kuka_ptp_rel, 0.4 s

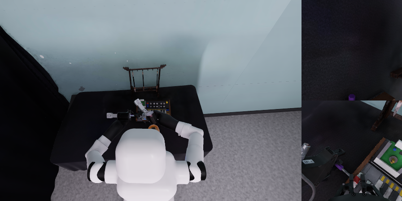R joints 59 17 -81 -78 76 30 -24, 537 88 76, 57 48 -67, 64 -77 -1, 15. L joints -32 25 41 -86 -128 -33 61, 538 159 37, 53 -5 -85, 85 0 53, 13. Camera -148 -30 1257, 57 1 -82, -1 -100 -1

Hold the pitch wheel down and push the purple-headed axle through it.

R: GRIP(8.8)
L: PTP_REL {A1 -0.21, A2 -0.63, A3 0.46, A4 -0.06, A5 0.47, A6 -0.70, A7 0.27}
L: GRIP(0.0)
